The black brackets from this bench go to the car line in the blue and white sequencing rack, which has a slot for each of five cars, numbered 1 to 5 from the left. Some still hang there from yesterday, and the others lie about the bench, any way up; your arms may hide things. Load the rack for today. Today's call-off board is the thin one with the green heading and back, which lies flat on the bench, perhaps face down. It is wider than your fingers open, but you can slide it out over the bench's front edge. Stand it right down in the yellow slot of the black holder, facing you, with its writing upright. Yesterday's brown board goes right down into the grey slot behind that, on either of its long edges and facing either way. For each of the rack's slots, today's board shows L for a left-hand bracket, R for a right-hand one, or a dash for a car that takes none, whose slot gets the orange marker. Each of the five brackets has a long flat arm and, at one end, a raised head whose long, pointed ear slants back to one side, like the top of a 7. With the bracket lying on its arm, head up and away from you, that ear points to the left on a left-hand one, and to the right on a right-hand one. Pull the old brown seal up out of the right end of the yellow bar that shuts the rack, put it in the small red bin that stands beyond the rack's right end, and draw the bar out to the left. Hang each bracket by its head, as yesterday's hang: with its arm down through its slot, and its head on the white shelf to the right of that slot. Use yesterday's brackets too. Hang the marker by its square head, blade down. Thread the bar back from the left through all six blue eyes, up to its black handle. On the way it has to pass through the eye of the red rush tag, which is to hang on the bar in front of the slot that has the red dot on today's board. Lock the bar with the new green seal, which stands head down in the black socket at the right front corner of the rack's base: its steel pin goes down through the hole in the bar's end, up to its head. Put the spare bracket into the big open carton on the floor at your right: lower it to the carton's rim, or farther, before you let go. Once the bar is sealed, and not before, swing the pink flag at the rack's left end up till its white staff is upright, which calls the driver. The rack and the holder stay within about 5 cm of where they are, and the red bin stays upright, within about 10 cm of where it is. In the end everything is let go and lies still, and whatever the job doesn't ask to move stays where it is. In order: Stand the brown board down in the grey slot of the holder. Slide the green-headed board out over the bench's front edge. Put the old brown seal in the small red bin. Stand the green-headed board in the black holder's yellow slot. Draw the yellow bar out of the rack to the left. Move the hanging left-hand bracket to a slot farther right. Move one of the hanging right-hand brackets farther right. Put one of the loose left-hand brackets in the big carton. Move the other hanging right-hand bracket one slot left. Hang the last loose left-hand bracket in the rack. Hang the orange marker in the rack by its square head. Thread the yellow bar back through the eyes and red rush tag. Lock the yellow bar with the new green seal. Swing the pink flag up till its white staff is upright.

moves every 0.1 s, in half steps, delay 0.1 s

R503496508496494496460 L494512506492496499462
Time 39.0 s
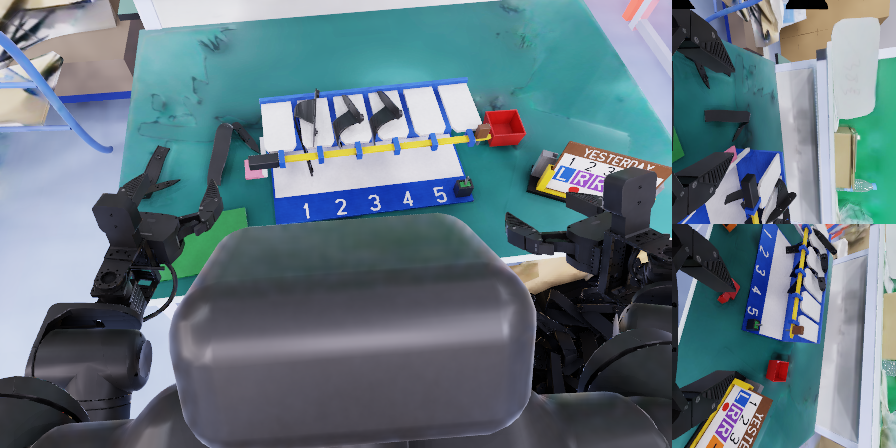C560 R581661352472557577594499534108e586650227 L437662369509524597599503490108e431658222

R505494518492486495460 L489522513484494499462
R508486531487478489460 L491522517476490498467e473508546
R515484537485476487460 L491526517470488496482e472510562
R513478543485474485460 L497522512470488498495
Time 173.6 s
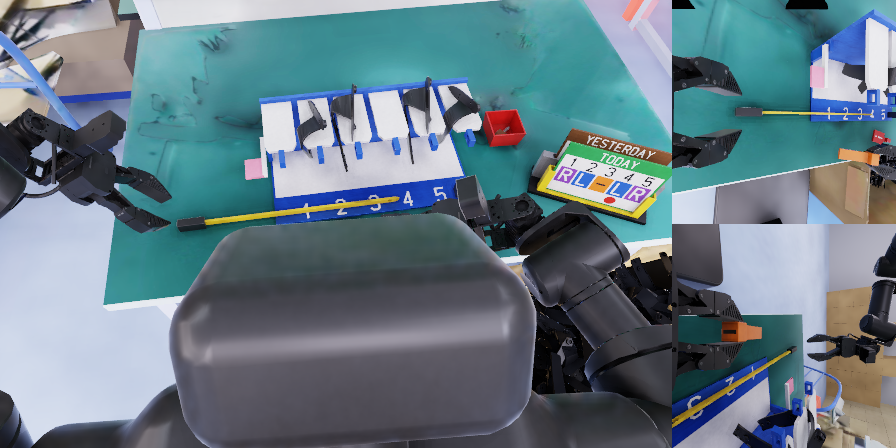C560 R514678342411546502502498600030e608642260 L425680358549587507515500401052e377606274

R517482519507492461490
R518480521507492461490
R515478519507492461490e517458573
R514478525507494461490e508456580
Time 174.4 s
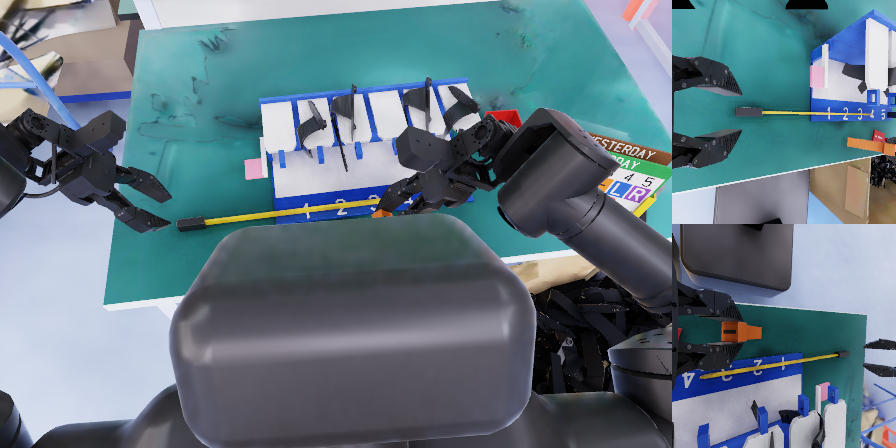C560 R522673350451587500490495599030e611627289 L425680358549587507515500401052e377606274

R501462544505496462490
R498460550505496462490
R498458554505496460490
R496454558505498460490e432392593
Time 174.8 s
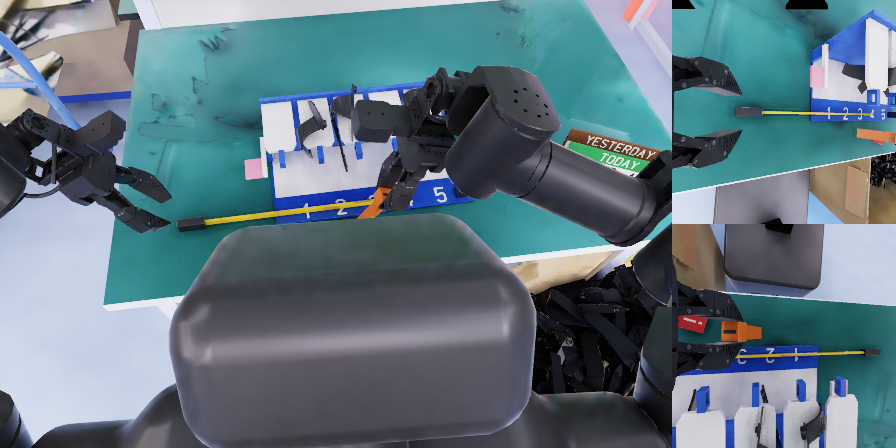C560 R523666358477597500487497599030e601615308 L425680358549587507515500401052e377606274

R496452562505500460490e426380583
R499446566505500460490
R494448563503500462490
R496460552504500472490
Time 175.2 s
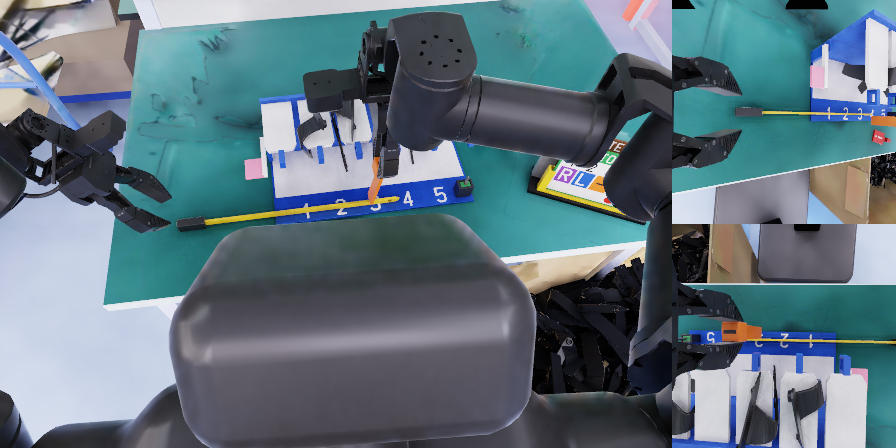C560 R522658369505600500486500599030e586595323 L425680358549587507515500401052e377606274

R497470540504500478490e443430518
R500484522503502488490e469452510
R501486512
R504498504
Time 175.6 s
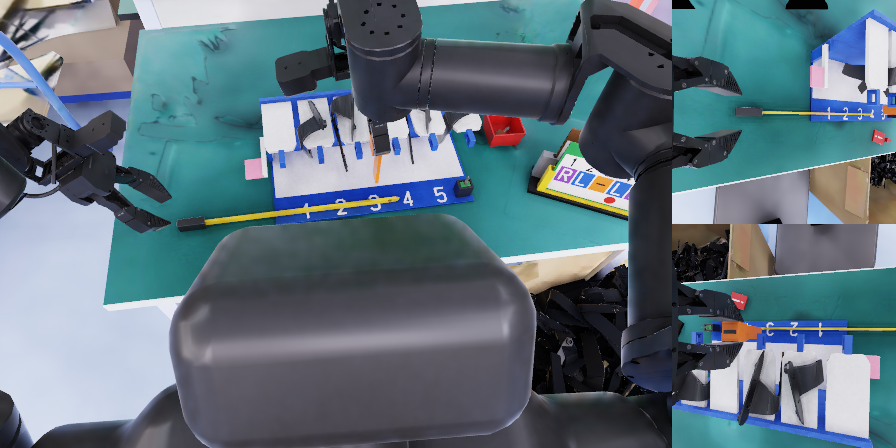C560 R521653375518598502486500599030e575585327 L425680358549587507515500401052e377606274

hold
hold
R499498516502500502490
R498496530
R495498538
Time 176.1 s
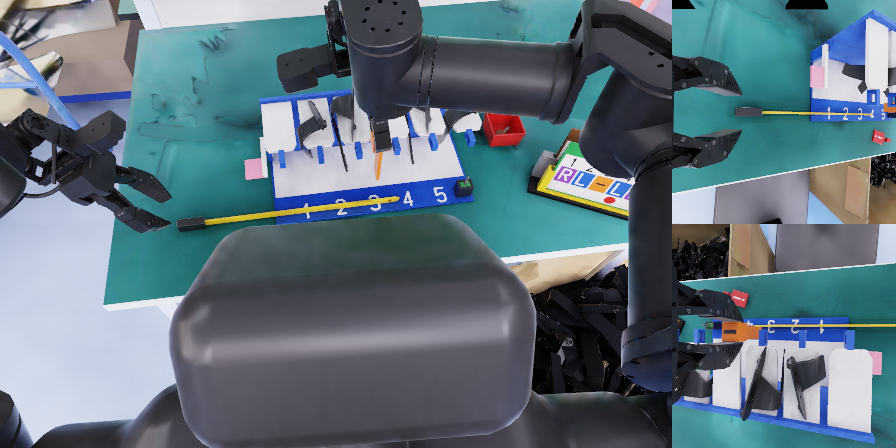C560 R521653378518598503486499599030e574584327 L425680358549587507515500401052e377606274

R491502539e476478504
R494502525e482470503
R498494524
R496498524
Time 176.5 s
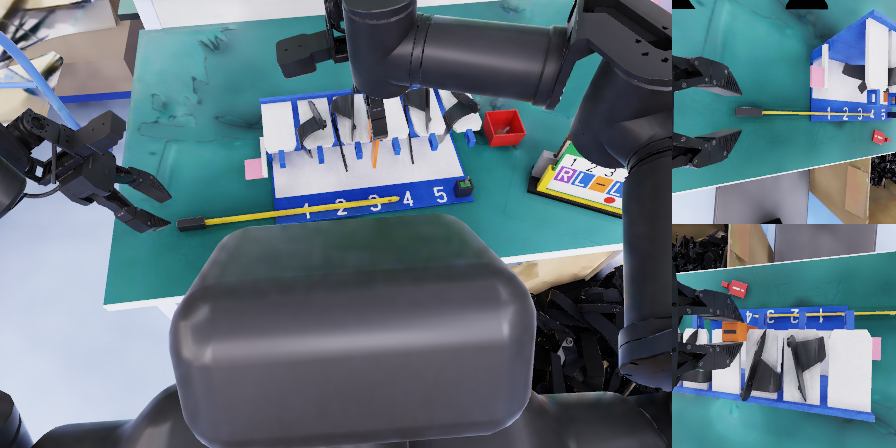C560 R520653384517599503486499599030e571581328 L425680358549587507515500401052e377606274

R495502520
R497502516e488484501
R497502508e492480501
R499498510
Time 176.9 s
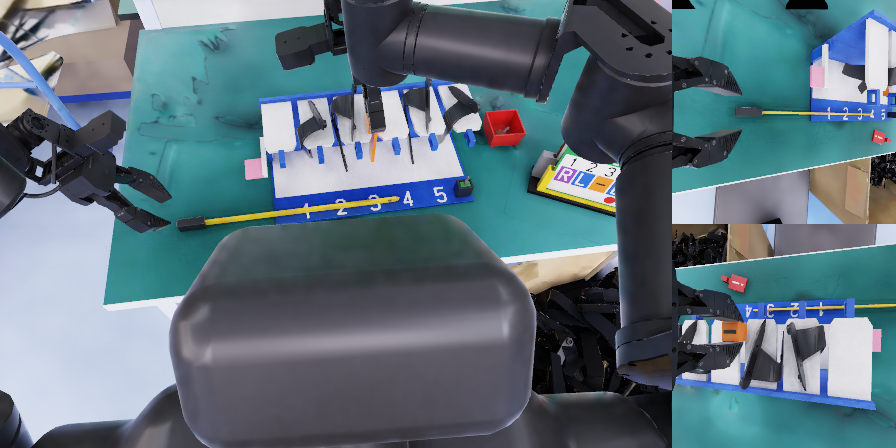C560 R519653388517599503486499599030e568580328 L425680358549587507515500401052e377606274

R499506508
R499510508
R496512506
R496510506
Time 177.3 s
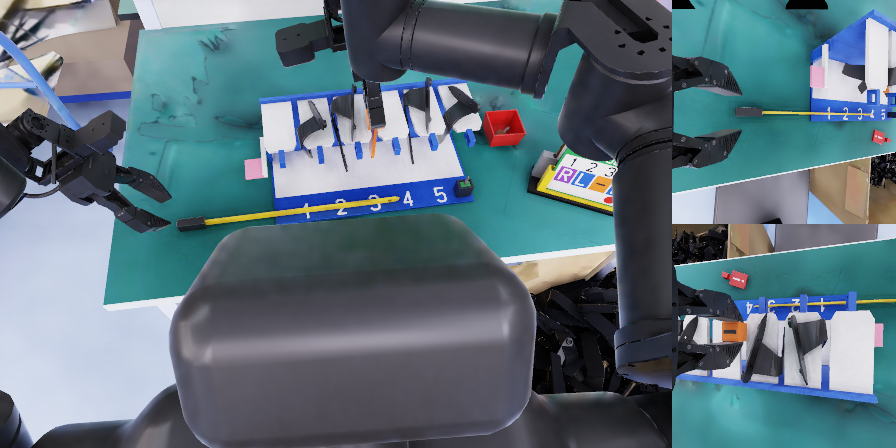C560 R519653390517598504486499599030e566579328 L425680358549587507515500401052e377606274

R496508502e496492500
R498504500e500490500
hold
hold
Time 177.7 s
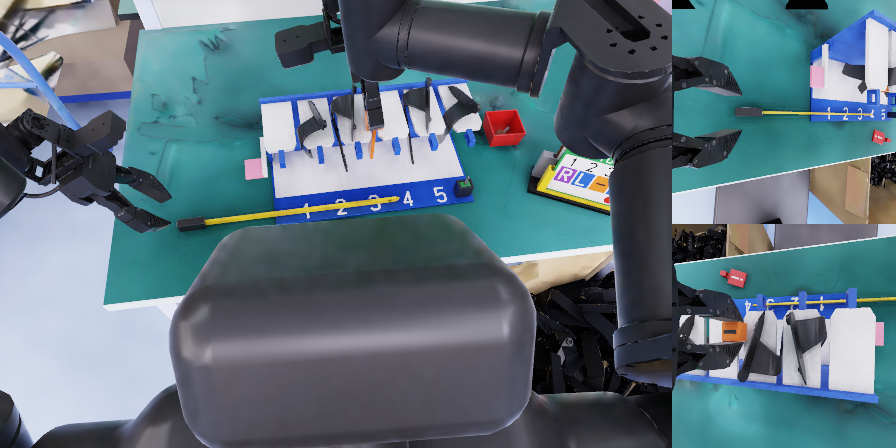C560 R519655391517598503486499599030e565579328 L425680358549587507515500401052e377606274

hold
hold
R500500500500500502514 L500500500500500500484
R500500500500500502513 L500500500500500500484
R500500498500500500512 L500500500500500500488
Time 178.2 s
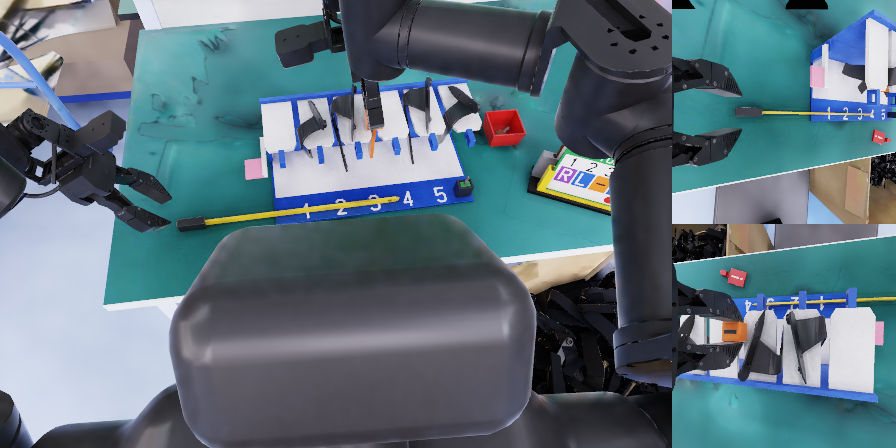C560 R519654391517599504486499599034e565578328 L425680358549587507515500401045e377606274

R498500498500500500505
R494476498
R492452499
R495434490504498500500
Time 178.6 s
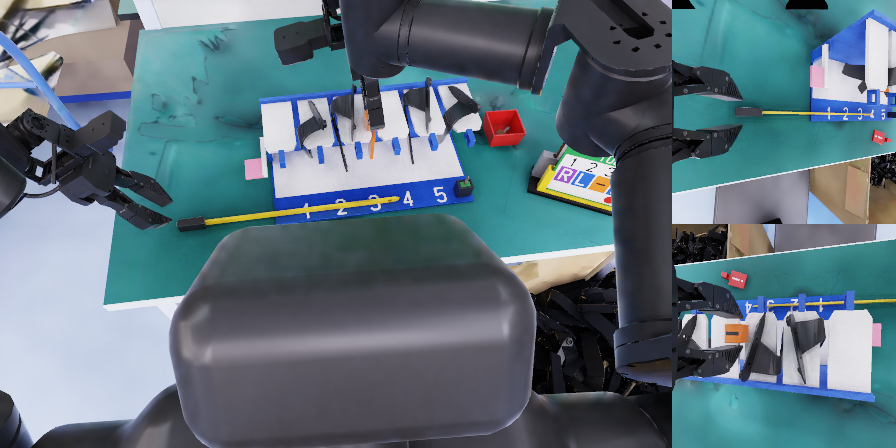C560 R519652390517599503486499599042e566577328 L425680358549587507515500401037e377606274

R503430480506496500500e523440490
R520468465508494501500e553456486
R539504457512492501500
R546530445510492501500
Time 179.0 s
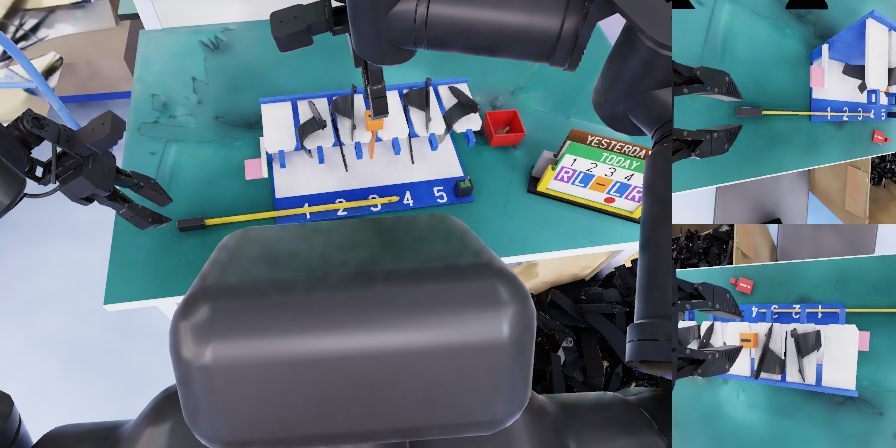C560 R520643385516598509483494598042e572569326 L425680358549587507515500401037e377606274

R527520462506494500500
R528522466502498504500
R537530463505502510500
R547540455503504512500
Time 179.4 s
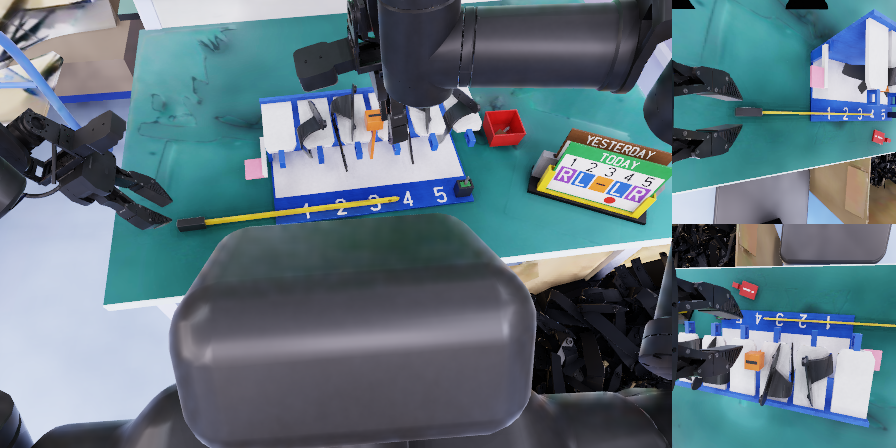C560 R527648377513598514480489597042e584571324 L425680358549587507515500401037e377606274

R530528466501502508500
R530530470499508510500
R536538467497512514500
R547550461495514518500
